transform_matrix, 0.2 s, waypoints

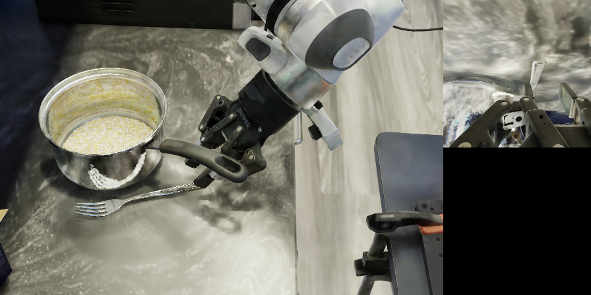R 453 -179 40, 67 27 -69, -38 92 0, 36. Camera 400 428 733, 3 -68 -73, -100 -4 0
matrix: -0.639 -0.380 0.668 0.453 -0.266 0.925 0.272 -0.179 -0.722 -0.004 -0.692 0.040; gripper: 0.036

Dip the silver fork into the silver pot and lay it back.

matrix: -0.643 -0.382 0.664 0.464 -0.271 0.924 0.270 -0.177 -0.716 -0.006 -0.698 0.028
